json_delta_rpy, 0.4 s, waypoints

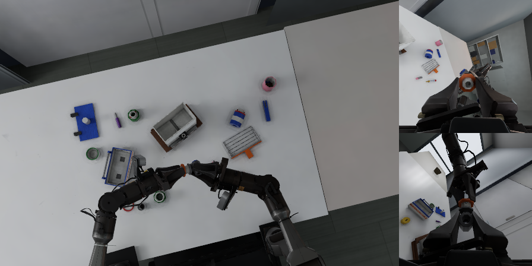R 295 -64 359, 44 89 7, 44 -28 85, 26. L 306 -13 373, 22 -94 -24, -32 -30 90, 37. Camera 237 -64 1499, 15 -3 -99, -22 -98 0

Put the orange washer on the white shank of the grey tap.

{"right": {"position": {"x": 1.8, "y": -0.5, "z": -0.6}, "rotation": {"roll": -0.1, "pitch": -0.1, "yaw": -0.2}, "grip": 0.00}, "left": {"position": {"x": 4.5, "y": -10.5, "z": -4.4}, "rotation": {"roll": -0.1, "pitch": -0.4, "yaw": 1.1}, "grip": 0.32}}
